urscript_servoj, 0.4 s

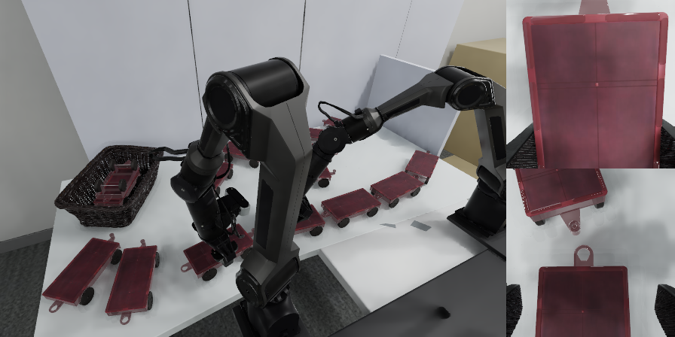R joints 63 124 -85 24 27 -39, 202 180 77, 5 55 -83, 99 -13 -3, 93. L joints 21 88 -26 -16 35 117, 180 339 43, 3 -15 -99, -99 -17 0, 75. Camera -229 435 569, 74 -33 -58, -41 -91 0
servoj([1.0936, 2.1667, -1.4876, 0.4130, 0.4669, -0.6825]) # right
rq_move(16) # right
servoj([0.3659, 1.5309, -0.4621, -0.2869, 0.6109, 2.0466]) # left
rq_move(65) # left

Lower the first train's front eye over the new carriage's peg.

servoj([1.1118, 2.1515, -1.5196, 0.3943, 0.4752, -0.6409]) # right
rq_move(14) # right
rq_move(97) # left
